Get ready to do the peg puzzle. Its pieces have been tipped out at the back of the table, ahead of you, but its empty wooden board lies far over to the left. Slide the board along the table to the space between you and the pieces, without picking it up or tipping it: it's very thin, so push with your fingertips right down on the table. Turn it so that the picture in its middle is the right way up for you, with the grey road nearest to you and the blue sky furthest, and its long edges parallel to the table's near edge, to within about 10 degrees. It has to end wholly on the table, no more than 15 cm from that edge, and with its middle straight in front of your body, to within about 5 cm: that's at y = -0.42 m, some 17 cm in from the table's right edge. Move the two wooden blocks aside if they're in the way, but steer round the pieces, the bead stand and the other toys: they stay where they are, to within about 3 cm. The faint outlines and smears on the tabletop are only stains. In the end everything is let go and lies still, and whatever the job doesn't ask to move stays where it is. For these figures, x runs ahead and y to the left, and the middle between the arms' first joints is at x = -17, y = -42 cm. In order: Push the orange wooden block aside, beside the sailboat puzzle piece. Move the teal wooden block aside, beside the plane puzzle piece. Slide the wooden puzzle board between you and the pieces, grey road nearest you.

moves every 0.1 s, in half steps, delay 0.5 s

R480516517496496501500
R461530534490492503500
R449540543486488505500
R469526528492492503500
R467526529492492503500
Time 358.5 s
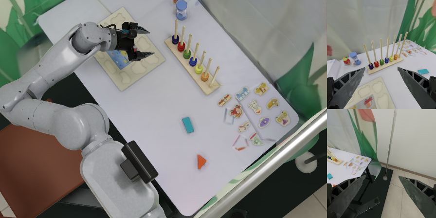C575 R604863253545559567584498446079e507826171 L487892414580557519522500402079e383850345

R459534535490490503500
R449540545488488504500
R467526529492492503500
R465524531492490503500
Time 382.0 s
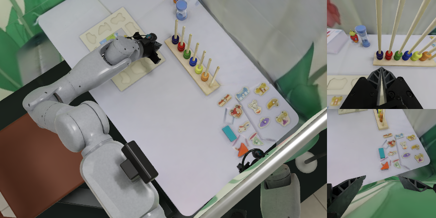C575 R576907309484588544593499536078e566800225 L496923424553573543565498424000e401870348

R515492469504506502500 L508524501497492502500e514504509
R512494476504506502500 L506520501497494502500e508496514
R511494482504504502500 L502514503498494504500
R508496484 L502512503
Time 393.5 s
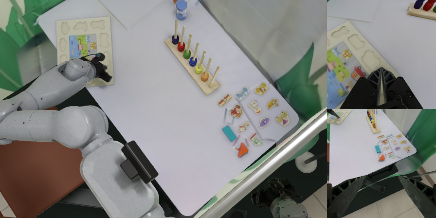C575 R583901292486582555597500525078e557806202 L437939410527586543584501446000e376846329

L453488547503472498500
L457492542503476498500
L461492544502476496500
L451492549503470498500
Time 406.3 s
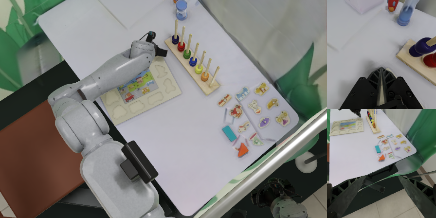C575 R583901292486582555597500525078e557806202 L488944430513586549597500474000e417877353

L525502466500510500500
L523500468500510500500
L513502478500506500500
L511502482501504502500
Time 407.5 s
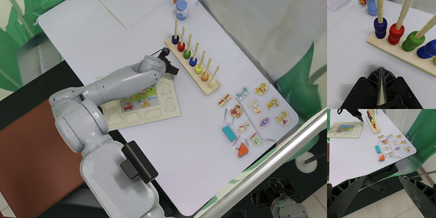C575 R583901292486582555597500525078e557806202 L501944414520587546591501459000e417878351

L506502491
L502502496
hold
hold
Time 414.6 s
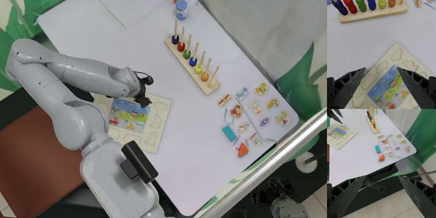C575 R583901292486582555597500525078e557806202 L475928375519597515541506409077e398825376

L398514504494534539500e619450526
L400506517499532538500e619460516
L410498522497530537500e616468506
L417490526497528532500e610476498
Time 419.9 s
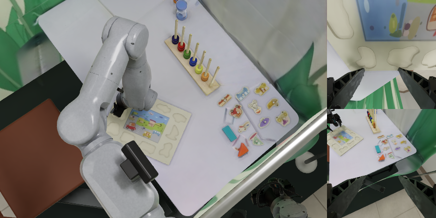C575 R583901292486582555597500525078e557806202 L451943374458589519458499409077e472811385

L543502491498510497500e541494472
L543500491500510497500
L543500491500510497500
L527500493499506498500
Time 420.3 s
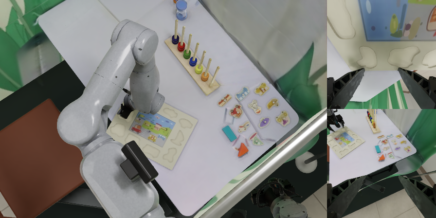C575 R583901292486582555597500525078e557806202 L459943373460589521452500412077e479811381

L522500493499506498500
L524500492499506498500e526494478
L526502491499506498500e530494473
L519500498
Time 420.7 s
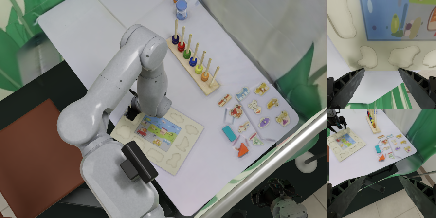C575 R583901292486582555597500525078e557806202 L466943371463590523447500415077e485810377

L516500498500504497500
L516500495
L517500492499504498500
L518500494e522494479
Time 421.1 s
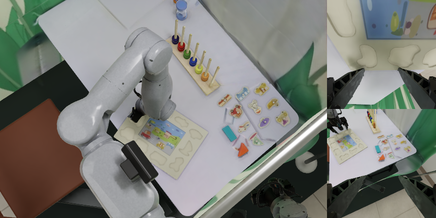C575 R583901292486582555597500525078e557806202 L470943370464590524444499417077e488810374

L516500495499504498500e522494476
L512500499
L504500499
hold
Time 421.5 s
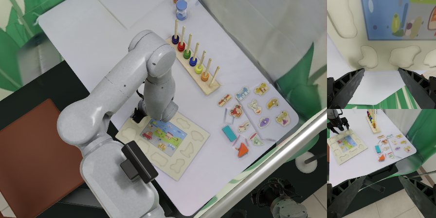C575 R583901292486582555597500525078e557806202 L472943369465590525442500418077e491809371

hold
hold
L506500498500502500500
L508500497500504500500
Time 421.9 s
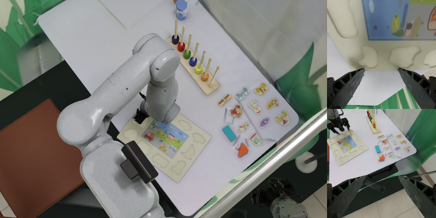C575 R583901292486582555597500525078e557806202 L474943368466591525441500419077e493809369

L509500496
L512500493499504498500
L517500492e517496480
L518500491499504498500e521496474
L524500492500506500500
L524500489500506500500
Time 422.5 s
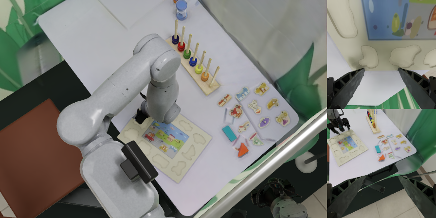C575 R583901292486582555597500525078e557806202 L475943368466591526439500420077e494808368

L530500487499506498500
L531500485499508498500
L534500482499508498500e522496469
L534500479499508498500e524496465
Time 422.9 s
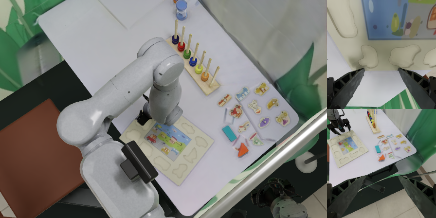C575 R583901292486582555597500525078e557806202 L478943367467591526437500422077e496808365

L537500483499510498500
L536500481499508498500
L537500480499508498500
L536500478499508498500
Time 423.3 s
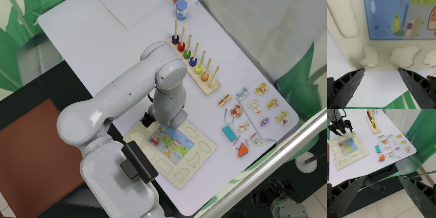C575 R583901292486582555597500525078e557806202 L484943364469591527433499426077e499808361

L534500479499508498500e516498468
L528500481499508498500e516498471
L520500487499506498500
L516500488
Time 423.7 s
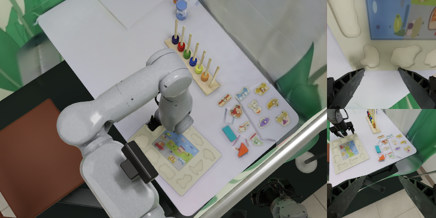C575 R583901292486582555597500525078e557806202 L491943360472592528429500430077e503807356

L517500490499504498500
L517500490
L513500490
L508500494
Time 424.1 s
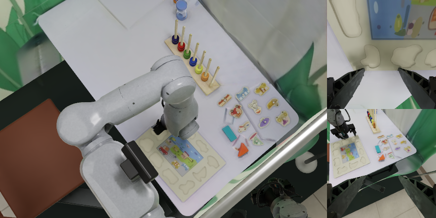C575 R583901292486582555597500525078e557806202 L496943357474592529425500434077e505807352

L507500492500502500500
L508500491
L510500490500502500500
L505500494
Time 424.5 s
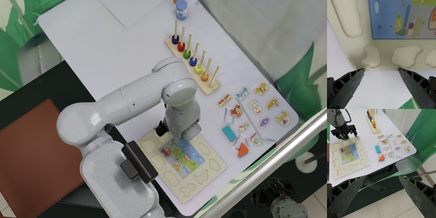C575 R583901292486582555597500525078e557806202 L499943355476593529424500435077e505807350

L502500496
hold
hold
L499498498
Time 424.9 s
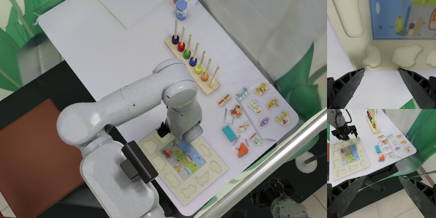C575 R583901292486582555597500525078e557806202 L501943354476593529423500436077e506807349

L497494500
L495484504
L495476506
L486452518492500493500
L479430528484502489500
L469420543483498488500
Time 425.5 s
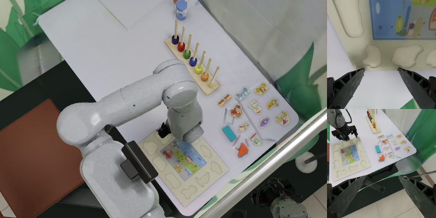C575 R583901292486582555597500525078e557806202 L501943354476593529423500437077e505806349

L469424548485498486500
L462430553485498486500
L461434554485496486500
L472460536492496493500
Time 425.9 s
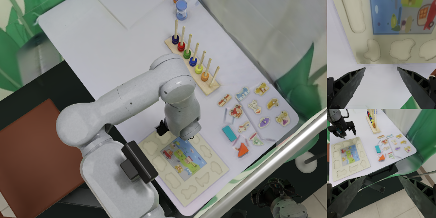C575 R583901292486582555597500525078e557806202 L499934356480595524422499438077e500797353

L489484516
hold
hold
hold
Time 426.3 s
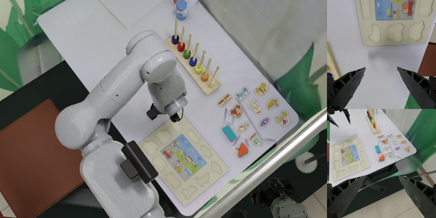C575 R583901292486582555597500525078e557806202 L493920365490599511421499438077e488782360

hold
hold
hold
hold
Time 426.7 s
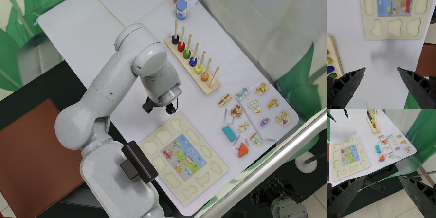C575 R583901292486582555597500525078e557806202 L492919367491599511422500437077e484777362

hold
hold
hold
hold
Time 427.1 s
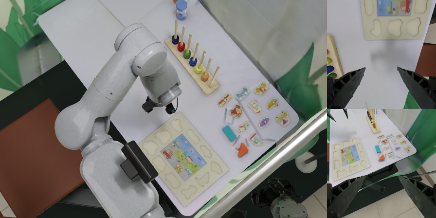C575 R583901292486582555597500525078e557806202 L491918367491599511422500437077e483777362

hold
hold
hold
hold
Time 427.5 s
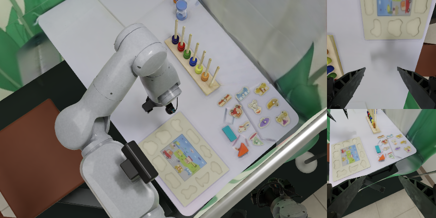C575 R583901292486582555597500525078e557806202 L491918367491599511422500437077e483777362

hold
hold
hold
hold
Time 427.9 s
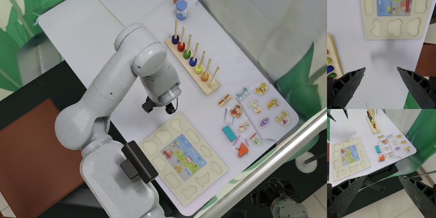C575 R583901292486582555597500525078e557806202 L491918367491599511422500437077e483777362

done
